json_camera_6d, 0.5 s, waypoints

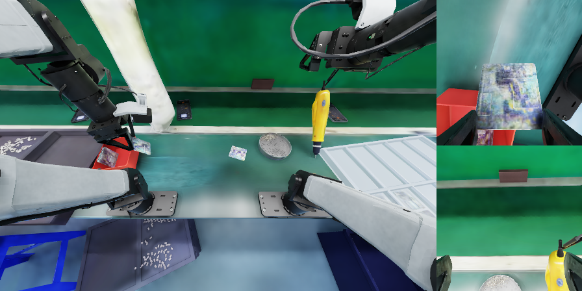R 272 -214 317, -2 -31 95, 100 0 3, 98. L -265 -17 366, 11 64 76, 37 68 -63, 57. Camera 425, 0 -61 -80
{"right": {"position": [0.272, -0.214, 0.317], "rotation": [0.011, -0.950, -0.311, 1.000, 0.002, 0.027], "gripper": 0.098}, "left": {"position": [-0.265, -0.017, 0.366], "rotation": [0.921, -0.353, 0.163, 0.373, 0.684, -0.627], "gripper": 0.057}}

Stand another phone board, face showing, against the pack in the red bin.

{"right": {"position": [0.272, -0.214, 0.317], "rotation": [0.010, -0.950, -0.312, 1.000, 0.002, 0.027], "gripper": 0.098}, "left": {"position": [-0.366, -0.031, 0.362], "rotation": [0.948, -0.084, 0.305, 0.258, 0.767, -0.588], "gripper": 0.042}}
